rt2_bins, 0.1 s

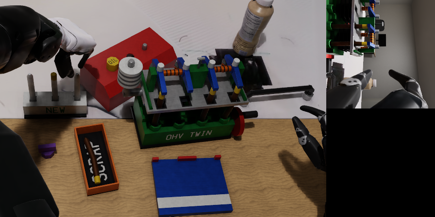R 426 -156 206, 82 57 0, 0 0 100, 26, tips -1 92 171, -1 139 178, -14 100 120, -32 100 119, -50 103 119. L 570 248 131, 0 -1 -100, 86 -51 0, 23, tips -1 100 164, -4 142 174, 7 102 116, 26 106 115, 44 111 111. Camera 6 217 759, 60 -17 -78, -7 -98 16

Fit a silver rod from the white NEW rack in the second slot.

0 128 128 128 128 128 128 189 128 128 128 128 128 128 128 128 128 128 128 128 128 128 128 128 128 124 128 128 128 179 128 128 128 128 128 128 128 128 128 128 128 128 128 128 128
